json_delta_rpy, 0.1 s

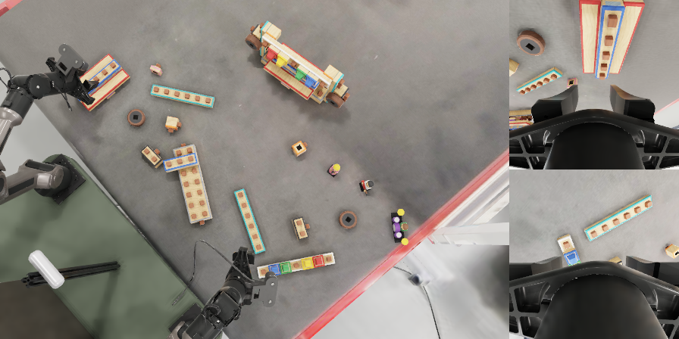R 243 -269 179, 36 12 -93, 67 65 35, 80. L 266 415 146, 52 4 -85, -5 100 1, 45. Camera 304 -226 1498, 10 10 -99, 74 -68 0

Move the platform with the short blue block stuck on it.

{"right": {"position": {"x": 2.3, "y": 8.4, "z": -2.6}, "rotation": {"roll": 1.8, "pitch": 1.1, "yaw": -1.9}, "grip": 0.95}, "left": {"position": {"x": -4.9, "y": -8.2, "z": 10.9}, "rotation": {"roll": 0.2, "pitch": -0.6, "yaw": 1.2}}}
